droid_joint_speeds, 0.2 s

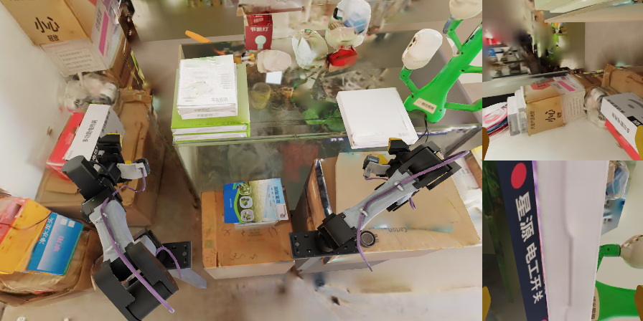R joints -63 136 40 83 -61 -101, 306 -547 15, 99 -3 -11, 11 -1 99, 92. L joints 34 50 24 -2 39 108, 287 330 173, 92 -14 -36, -36 3 -93, 93. Camera -168 -7 896, 47 -2 -88, -8 -100 -2

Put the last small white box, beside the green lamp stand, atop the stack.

[0.00, -0.01, 0.00, -0.01, -0.01, 0.00, 0.00, 0.00, 0.00, 0.00, 0.00, 0.00, 0.00, 0.00]
